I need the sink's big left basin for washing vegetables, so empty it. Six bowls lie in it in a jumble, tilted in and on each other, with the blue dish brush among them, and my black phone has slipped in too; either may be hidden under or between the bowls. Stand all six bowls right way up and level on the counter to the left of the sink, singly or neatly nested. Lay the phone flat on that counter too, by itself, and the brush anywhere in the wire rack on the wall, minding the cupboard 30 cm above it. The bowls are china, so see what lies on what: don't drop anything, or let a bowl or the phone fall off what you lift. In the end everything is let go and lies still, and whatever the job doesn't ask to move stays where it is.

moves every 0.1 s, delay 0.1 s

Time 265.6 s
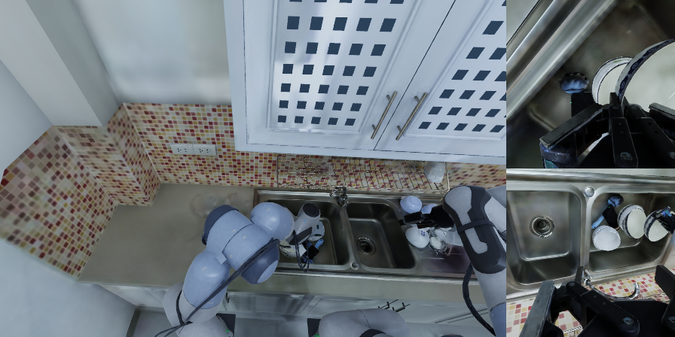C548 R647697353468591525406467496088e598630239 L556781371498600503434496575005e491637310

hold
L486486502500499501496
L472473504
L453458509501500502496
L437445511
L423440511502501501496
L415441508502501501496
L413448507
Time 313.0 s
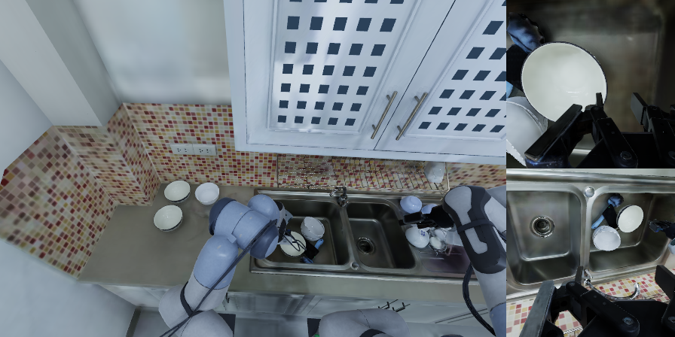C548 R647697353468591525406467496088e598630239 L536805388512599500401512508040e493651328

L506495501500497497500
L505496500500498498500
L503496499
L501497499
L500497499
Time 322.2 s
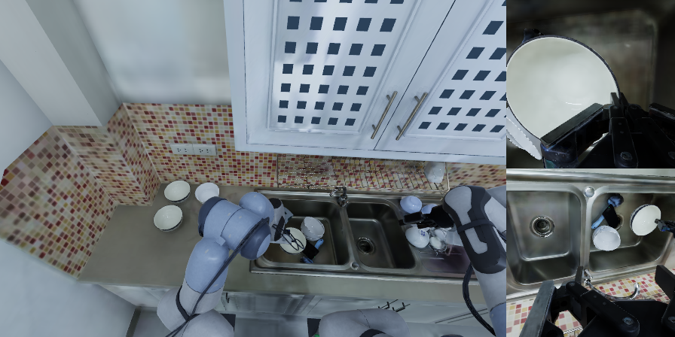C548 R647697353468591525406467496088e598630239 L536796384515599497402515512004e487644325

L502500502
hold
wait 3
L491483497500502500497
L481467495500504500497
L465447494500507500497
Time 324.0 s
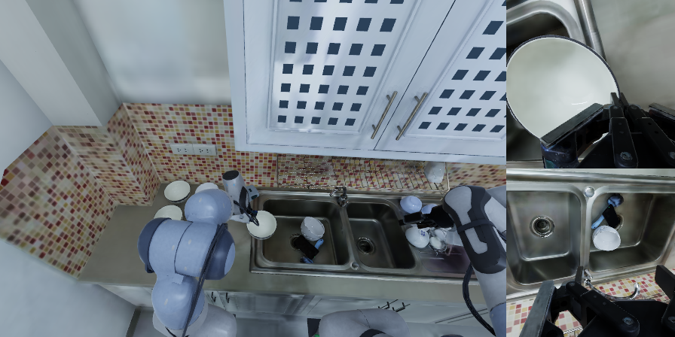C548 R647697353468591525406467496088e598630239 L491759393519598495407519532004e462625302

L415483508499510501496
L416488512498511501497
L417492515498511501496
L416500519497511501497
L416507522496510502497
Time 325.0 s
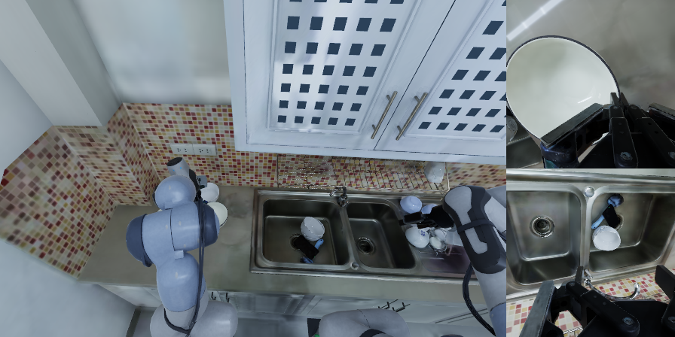C548 R647697353468591525406467496088e598630239 L432758409518598493417519553004e451631316

L459515513496505500496
L467513510496504499497
L472512508497504499496
L480512505497503499496
L486513502497502499496
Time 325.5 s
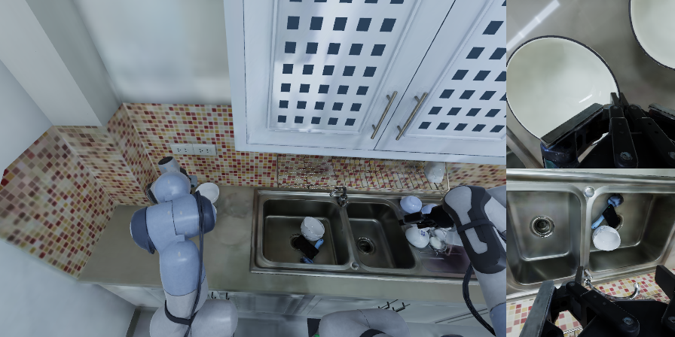C548 R647697353468591525406467496088e598630239 L418765415517598491421519558004e447638326

L492513499497501499496
L496512498497501499496
L497511498
L496509498
L496508499
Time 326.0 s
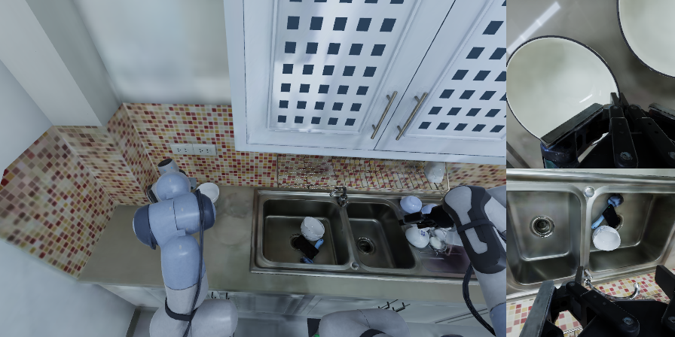C548 R647697353468591525406467496088e598630239 L416771415517598489422521559004e446642330

L496507499
L497504499
L497502499
L497500499
L497499499
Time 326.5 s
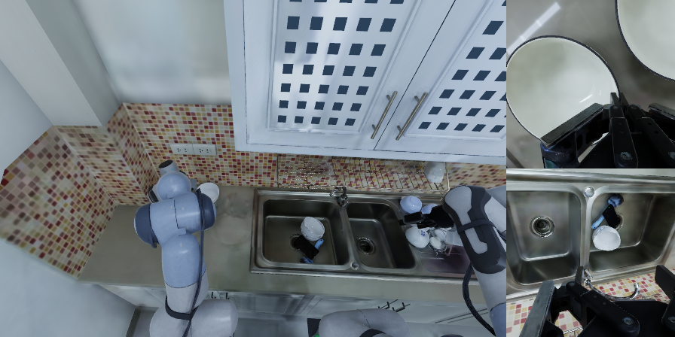C548 R647697353468591525406467496088e598630239 L416773415517598489422521559004e446643331

L497499499499500500536
L497499499499500500536
L497500499499500500536
L498500497499500500524
L499502496498500500512
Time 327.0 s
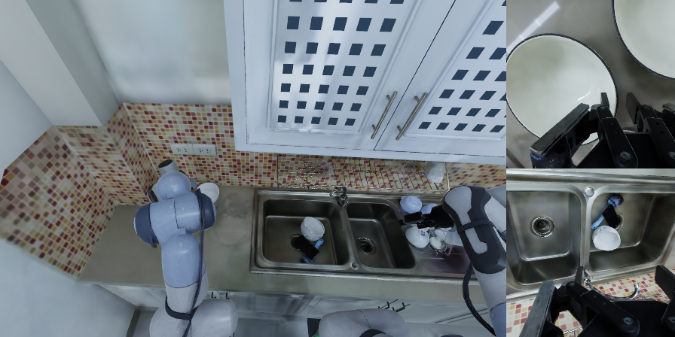C548 R647697353468591525406467496088e598630239 L416772416517598489422520559034e446643331

L499502496
L499502497
L499502499
L498501499
hold
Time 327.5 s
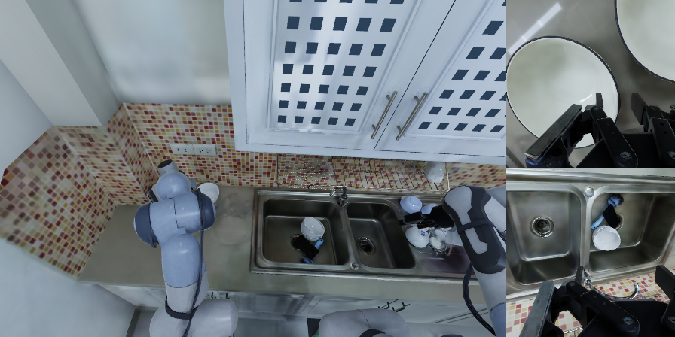C548 R647697353468591525406467496088e598630239 L416773415518598488422521558040e446643331

hold
hold
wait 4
L497484501
L495468503
L504451495501502500500
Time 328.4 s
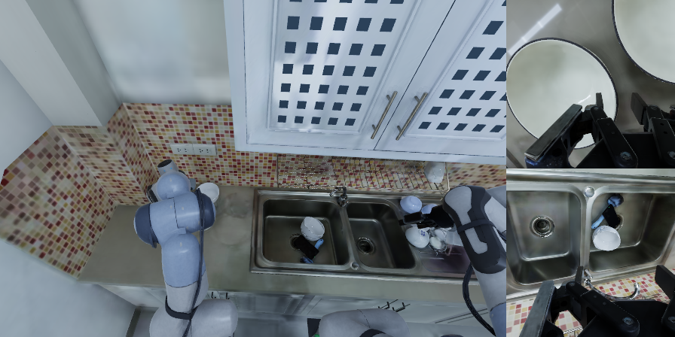C548 R647697353468591525406467496088e598630239 L415772415517598487422522559040e446642331

L514439485503504500500
L539441475504505500500
L561449467505506499500
L580464462505507499500
L590477461505507499500
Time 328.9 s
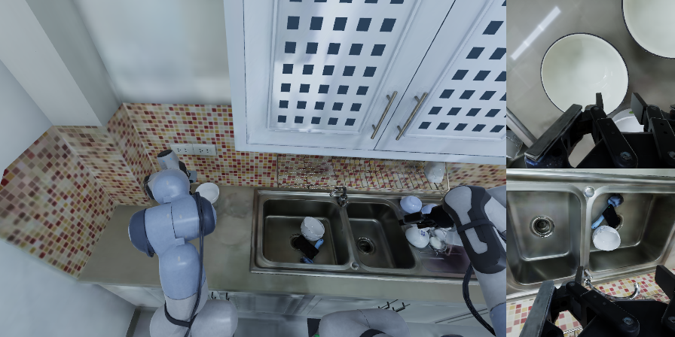C548 R647697353468591525406467496088e598630239 L423754413517598488427520565040e449635321

L593487464506507500500
L592494467507507501500
L590498470507507501500
L587501471507507501500
L586503473507506501500
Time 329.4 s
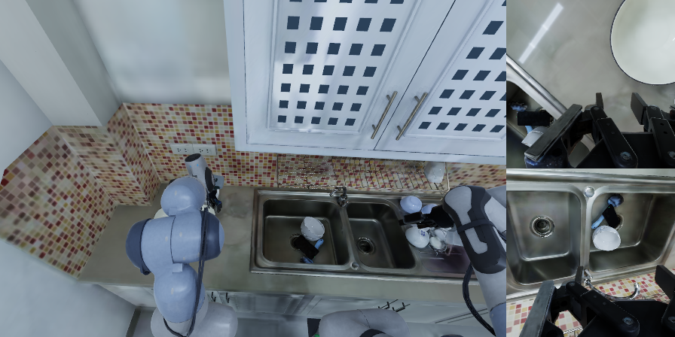C548 R647697353468591525406467496088e598630239 L457751404517598491435518574040e456627307

L585504475507506500500
L585506477507506500500
L585507479507506499500
L585509480507506498500
L585511482507505498500
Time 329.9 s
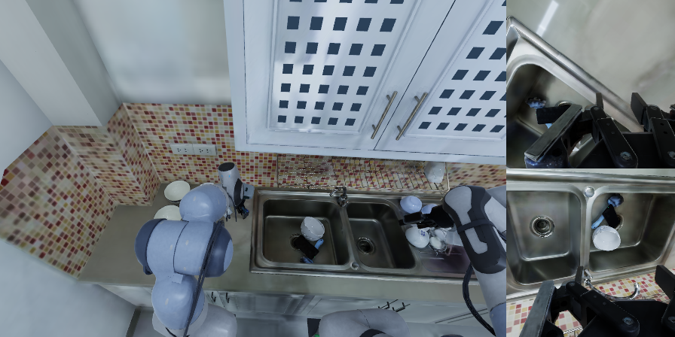C548 R647697353468591525406467496088e598630239 L490754397515599495445513582040e462626302

L584514484507505498500
L584518486506505498500
L583523489505505498500
L583526492505506498500
L584528497505506498500
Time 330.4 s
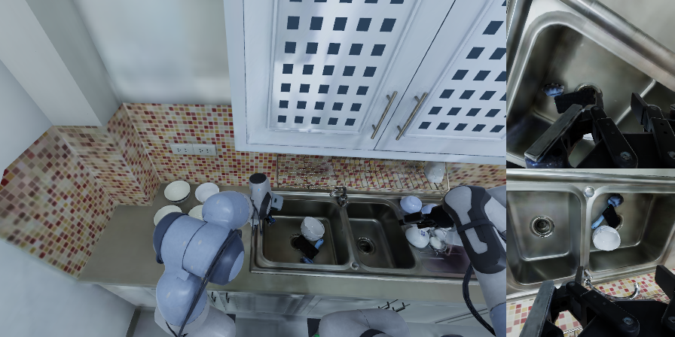C548 R647697353468591525406467496088e598630239 L522759390516599500455507589040e470627304

L585529501505506499500
L585531504505506499500
L586532505505506499500
L585535507505506498500
L585537508505507498500
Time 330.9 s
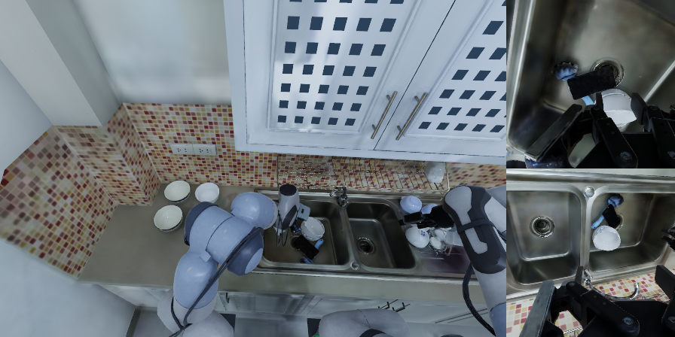C548 R647697353468591525406467496088e598630239 L553770387516599503465503594040e483635314

L583541512505507498500
L581544514505506498500
L572546519505505498500
L564547522506505498500
L549545525505504498500
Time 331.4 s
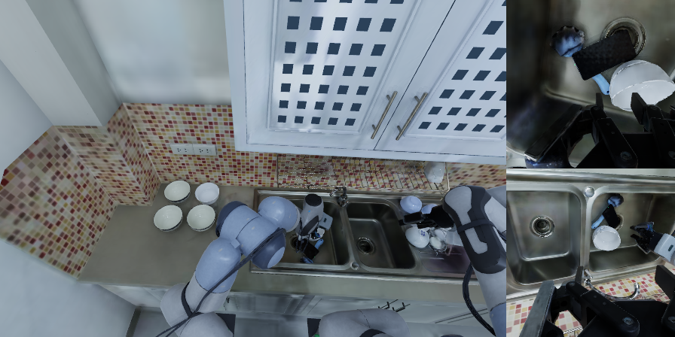C548 R647697353468591525406467496088e598630239 L581785388517598506476499597040e499651323

L538543527505503498500
L525528522504501498500
L516513516503500497500
L511501510502500497500
L508494506502500498500
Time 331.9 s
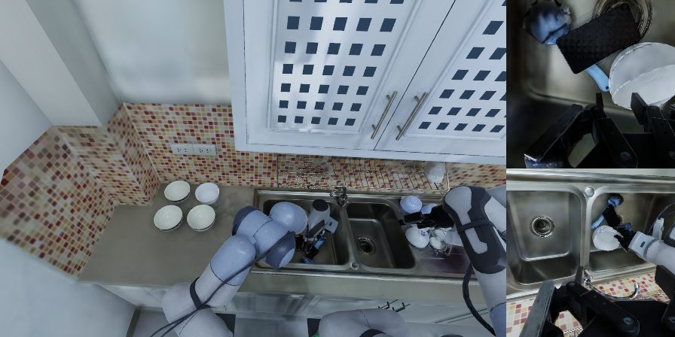C548 R647697353468591525406467496088e598630239 L591799393517598508480496598040e508666329

L506492503
L505493502
L504495500
L503496499
L502497498
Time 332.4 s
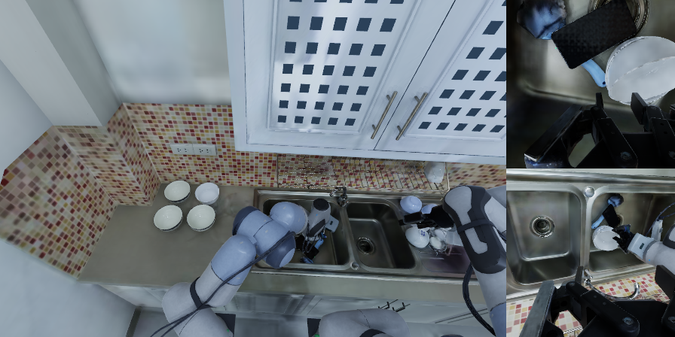C548 R647697353468591525406467496088e598630239 L593798395519598509480494598040e508667329

L501498497
L500498497
L499499498
L499499498
L498499498
L498499498
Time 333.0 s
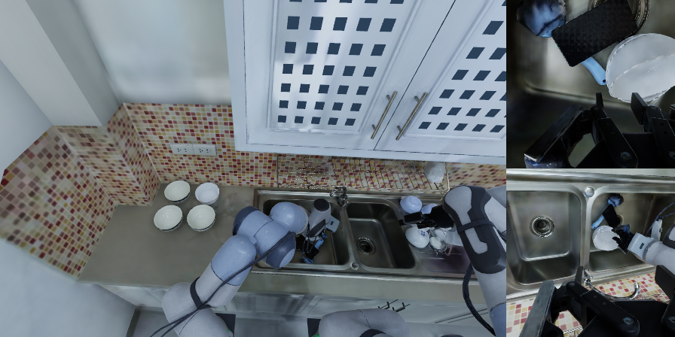C548 R647697353468591525406467496088e598630239 L593798395519598510480494598040e508667329

L498499498
L498499499
L498499499
L498499498
L498500498
L498500499
hold
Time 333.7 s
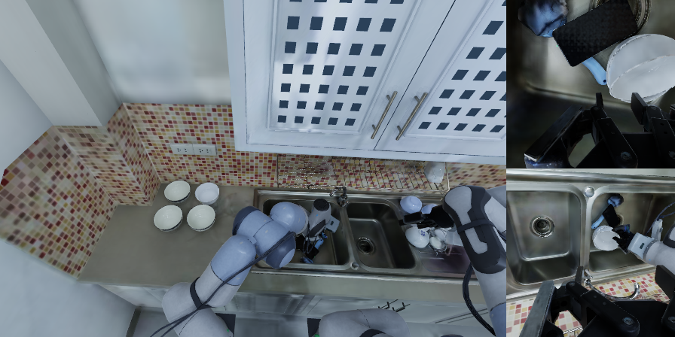C548 R647697353468591525406467496088e598630239 L593798394519598510480494598040e508667329

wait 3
L502512503
L505524505
L508534507501500500500
L511542509
L513542511
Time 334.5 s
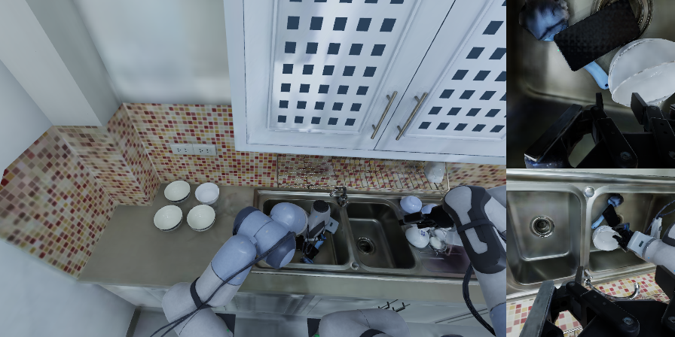C548 R647697353468591525406467496088e598630239 L592801394518598509480495598040e509668329

L515540513
L516535514
L516531513
L515527512
L515524511
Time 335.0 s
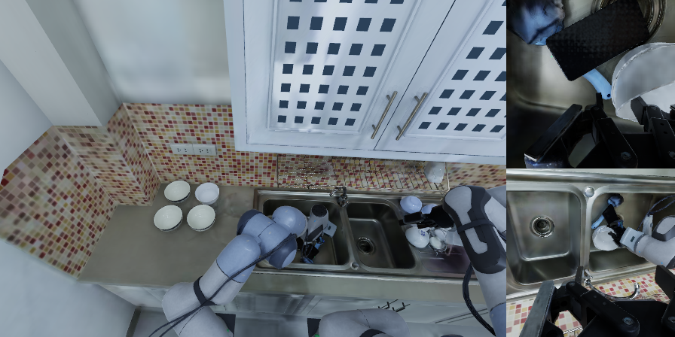C548 R647697353468591525406467496088e598630239 L593812395518598509480495598040e511677332

L514519510
L513515509
L512512507
L511510507
L510510506502500501460
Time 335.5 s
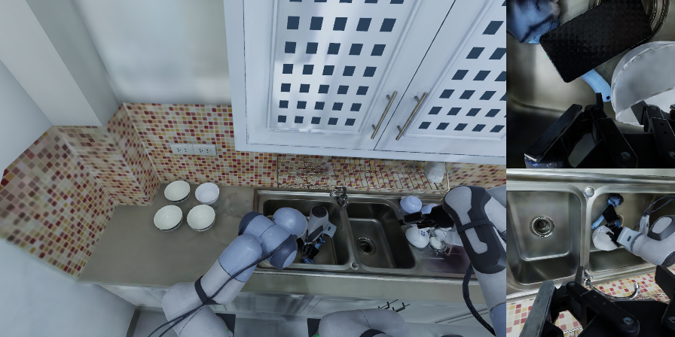C548 R647697353468591525406467496088e598630239 L594815396519598509479495598040e512681332

L509508506502500501460
L508505507502500501460
L505500507501500500476
L502497506501500500491
L499497503500500500494
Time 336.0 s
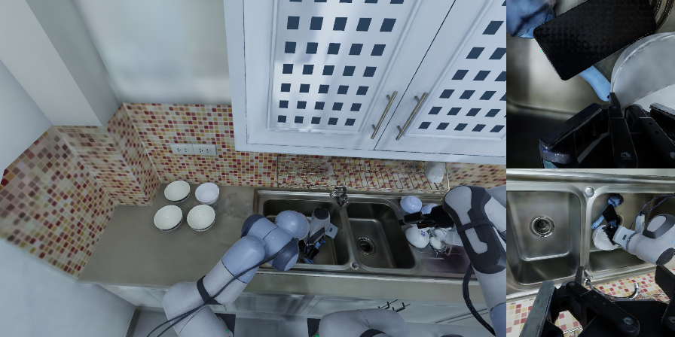C548 R647697353468591525406467496088e598630239 L597818396519598511480493598007e514684332

L498497502500500500494
L498496501500500500494
L499496501
L499496500
L499496500
L499496499
L498497499
L498497499
L498497499
L498497499
L498498498
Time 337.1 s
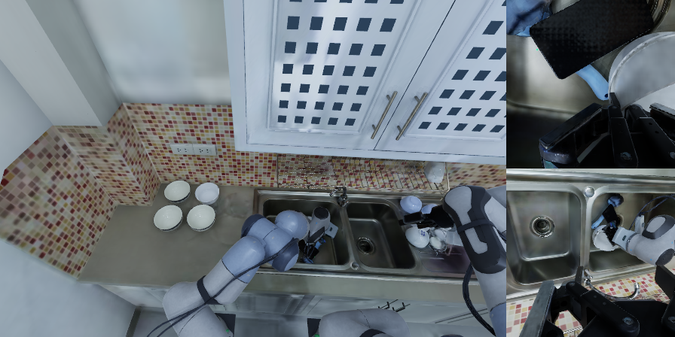C548 R647697353468591525406467496088e598630239 L597818397519598511479493598007e514685332

L498499498
L498500498
L498501498
L498501498
L498500498
L498500498
hold
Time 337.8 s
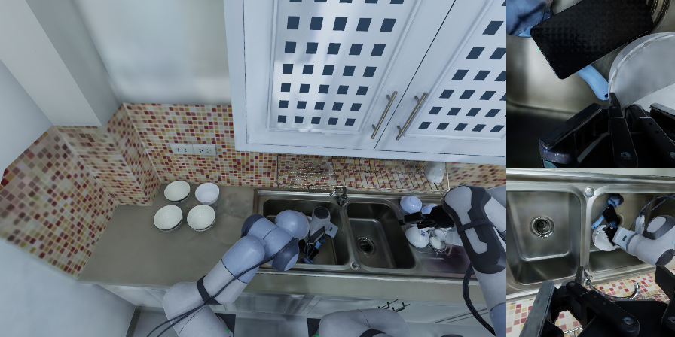C548 R647697353468591525406467496088e598630239 L597817397518598511479493598007e514684332

hold
hold
hold
hold
hold
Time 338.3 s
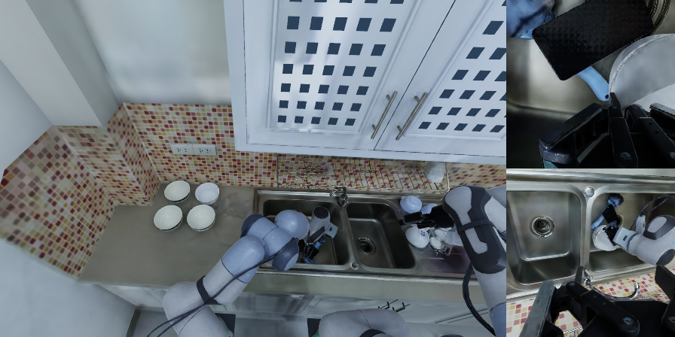C548 R647697353468591525406467496088e598630239 L597817397518598511479493598007e514683332

hold
L501494499
L500488498
L498479495
L497472493
L494462490
L491456489
L481450489
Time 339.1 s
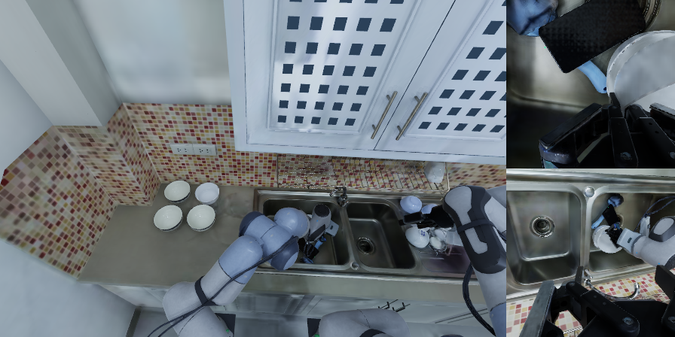C548 R647697353468591525406467496088e598630239 L596809396519598512480492598007e512677331

L471448490
L474462492
L481477493
L491491493
L499500493
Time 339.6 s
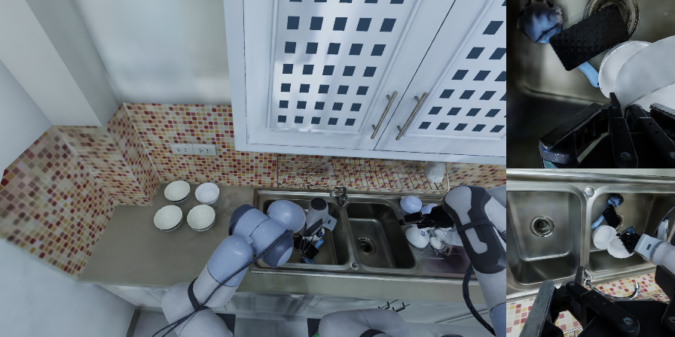C548 R647697353468591525406467496088e598630239 L588794395519597512479492597007e506662328

L503503495
L503502499
L503501502
L501501504
L501501504
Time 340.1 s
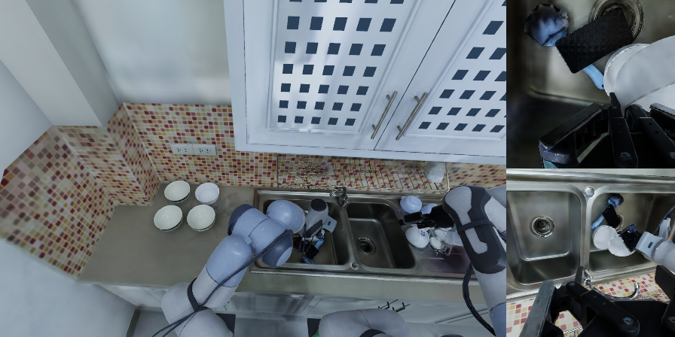C548 R647697353468591525406467496088e598630239 L588794393519598511480493598007e505661327

L502501503
L502501503
L503501502
L503501502
L503501502
L502501502
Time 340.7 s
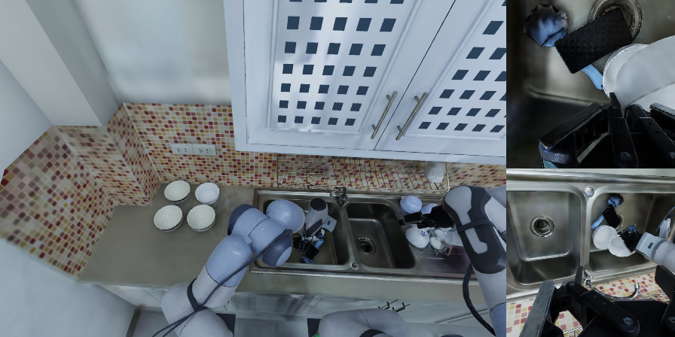C548 R647697353468591525406467496088e598630239 L588794394518598511480493598007e505661328

L502502502
L501502501
L501502501
hold
hold
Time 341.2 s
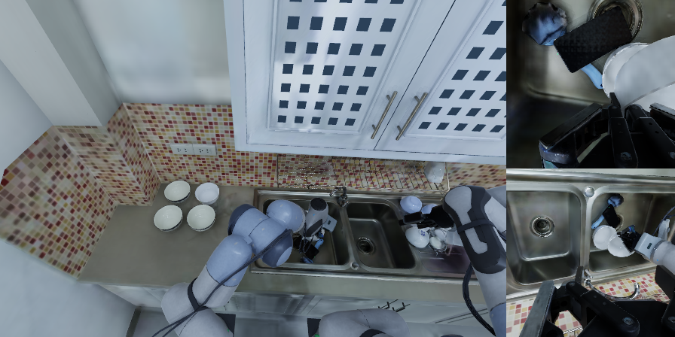C548 R647697353468591525406467496088e598630239 L589794394518598511480493598007e505662328

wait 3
L483491495501498500494
L466482490501496500494
L443470489504489498494
L424459487507483496494
L410450489509478496494
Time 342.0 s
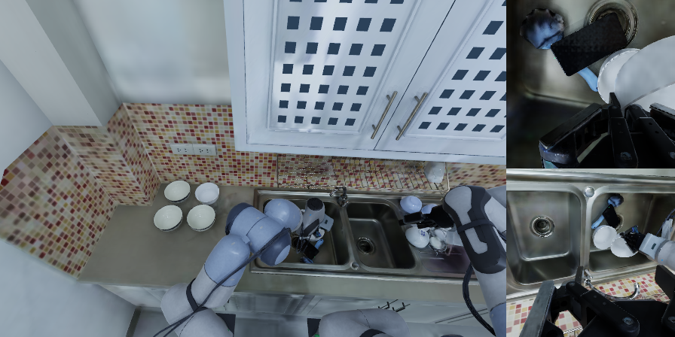C548 R647697353468591525406467496088e598630239 L583792396520597514475492597007e502658327

L404446490509475496494
L404446494509474495494
L408447498509474495494
L412450503509474494494
L416453507509474493494
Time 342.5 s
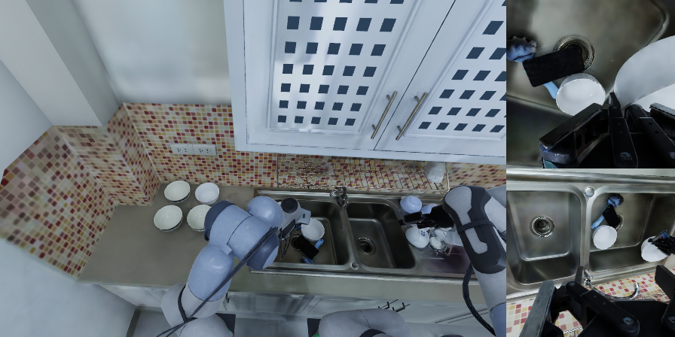C548 R647697353468591525406467496088e598630239 L552777402519593531448483584007e491641318

L420456512510475493494
L422458515510475493494
L425461520510475492494
L429464523509475491494
L431469528509475491494
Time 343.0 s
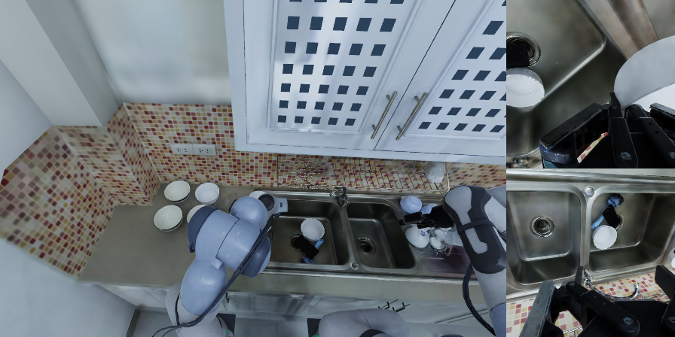C548 R647697353468591525406467496088e598630239 L522763415512587548425477562007e485634310

L431472533510475491494
L437480537510475491494
L443488541510476491494
L454503543509479492494
L462514546509480494494
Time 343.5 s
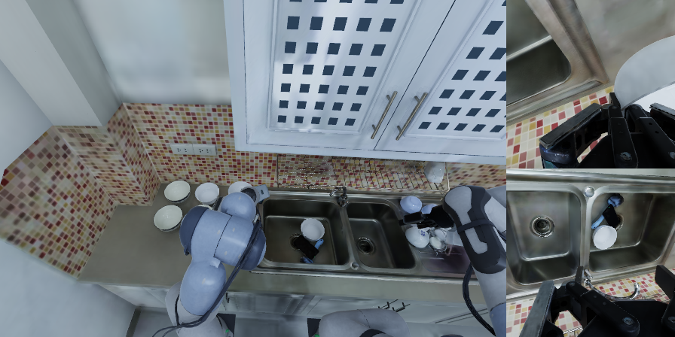C548 R647697353468591525406467496088e598630239 L498756430504581558409479535007e482634313

L478525541508483495494
L491531536508485496494
L502531528508487496494
L506529522507489496494
L506522516507491497494
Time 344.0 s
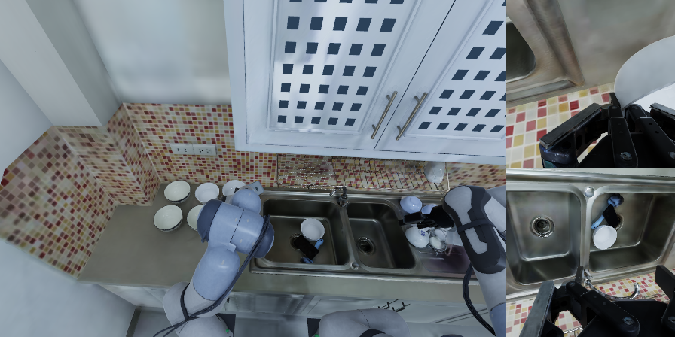C548 R647697353468591525406467496088e598630239 L491766442496578563403482517007e489644324

L505516512506492497494
L503510509506494498494
L501507506505495498494
L499504505504497499494
L497502504504497499494
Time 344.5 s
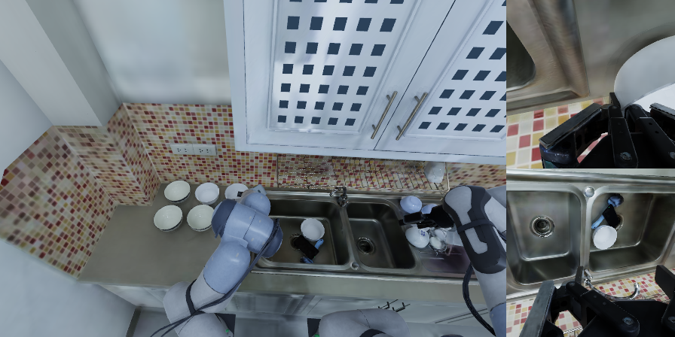C548 R647697353468591525406467496088e598630239 L493775444494576564402483511007e496653328

L497501504504497498494
L497500504504497498494
L497498504504497498494
L496495504504497498494
L496494504504497498494
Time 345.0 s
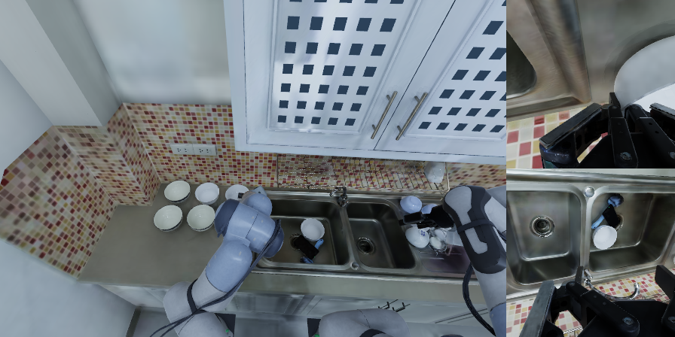C548 R647697353468591525406467496088e598630239 L494778444494576565402482511007e497656330

L495495504504497498494
L495494503504497498534
L495495503504497498534
L496495503503498499534
L497497501502499499522
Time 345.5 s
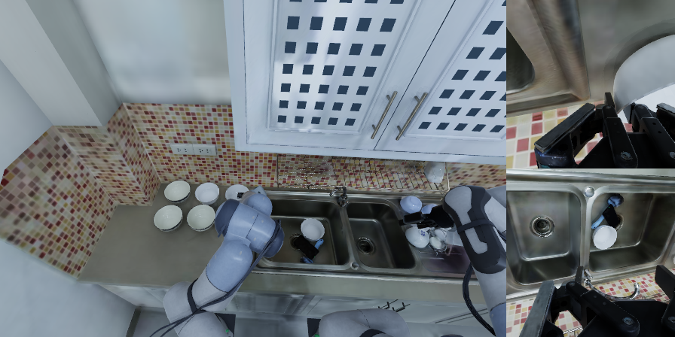C548 R647697353468591525406467496088e598630239 L493777445494575566402483509024e497656330

L497498500501499500510
L498499499
L498500498
hold
hold
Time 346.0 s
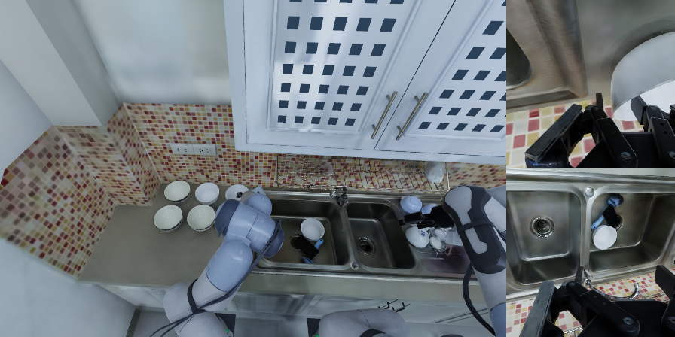C548 R647697353468591525406467496088e598630239 L492776446494574567402484508040e497656330

hold
L501500498
L501500498
L501500498
L501500498
hold
